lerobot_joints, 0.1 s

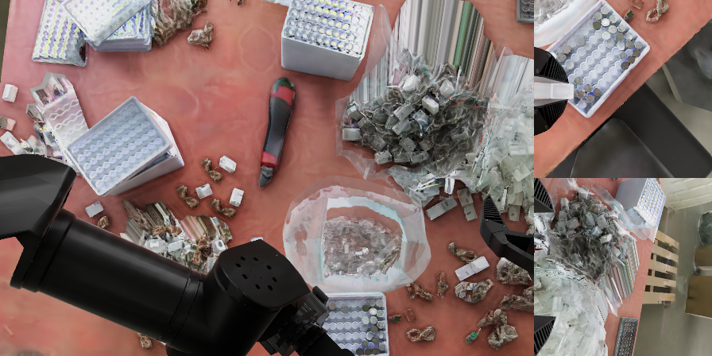R joints 29 -7 -21 -129 3 40 36, 372 -337 174, 78 20 -59, 24 -97 0, 94. L joints -67 14 -119 -113 14 50 -34, 167 -65 59, -19 -20 -96, -71 70 -1, 17. Camera 241 -6 956, 17 1 -99, 3 -100 0
{"right_j1.pos": 29.3, "right_j2.pos": -7.1, "right_j3.pos": -21.3, "right_j4.pos": -128.8, "right_j5.pos": 2.5, "right_j6.pos": 40.0, "right_j7.pos": 36.0, "right_grip.pos": 100, "left_j1.pos": -66.5, "left_j2.pos": 14.3, "left_j3.pos": -118.8, "left_j4.pos": -113.2, "left_j5.pos": 14.1, "left_j6.pos": 50.5, "left_j7.pos": -34.0, "left_grip.pos": 18}

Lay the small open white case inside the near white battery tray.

{"right_j1.pos": 29.3, "right_j2.pos": -7.1, "right_j3.pos": -21.3, "right_j4.pos": -128.8, "right_j5.pos": 2.5, "right_j6.pos": 40.0, "right_j7.pos": 36.0, "right_grip.pos": 100, "left_j1.pos": -61.3, "left_j2.pos": 7.4, "left_j3.pos": -114.6, "left_j4.pos": -105.3, "left_j5.pos": 10.2, "left_j6.pos": 51.9, "left_j7.pos": -38.9, "left_grip.pos": 5}
